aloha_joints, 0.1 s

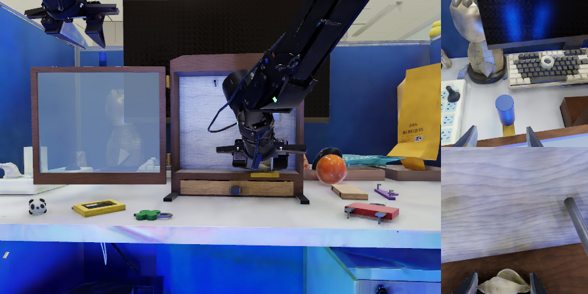R joints 29 129 91 2 35 23, 564 -108 61, 84 -19 -51, -22 -98 1, 37. L joints -9 99 99 -23 -2 1, 535 238 314, 90 -11 -43, -12 -99 -1, 35. Camera -39 -17 124, 100 0 -3, 0 -100 0
[-0.160, 1.732, 1.730, -0.405, -0.036, 0.022, 0.40, 0.514, 2.256, 1.587, 0.038, 0.606, 0.410, 0.42]

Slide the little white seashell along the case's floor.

[-0.160, 1.732, 1.730, -0.405, -0.036, 0.022, 0.40, 0.505, 2.256, 1.570, 0.082, 0.597, 0.400, 0.35]
